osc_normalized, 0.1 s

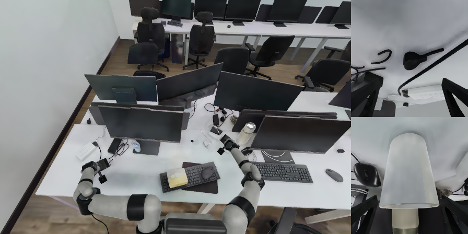R 613 -366 98, 41 -47 -78, 76 66 1, 89. L 371 602 73, 36 24 -90, -59 81 -1, 85. Camera -50 76 1176, 64 1 -77, 5 -100 3

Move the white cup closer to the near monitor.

[0.001, -0.002, -0.011, 0.000, 0.000, 0.000, -0.99, 0.000, 0.000, 0.000, 0.000, 0.000, 0.000, -0.91]
